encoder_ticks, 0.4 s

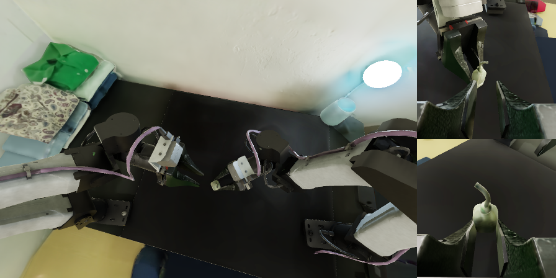R joints 50 114 31 60 -67 -28, 108 -3 55, -48 87 -15, 86 49 11, 26. L joints -48 71 26 25 52 7, 110 49 150, -19 -96 -22, -97 16 16, 26. Camera 48 1 571, 38 6 -92, 9 -100 -3
2619,3343,2399,2727,1284,1727,26,1505,2861,2342,2331,2639,2127,26

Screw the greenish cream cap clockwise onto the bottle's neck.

2619,3389,2416,2665,1282,1715,0,1494,2752,2303,2307,2562,2093,26
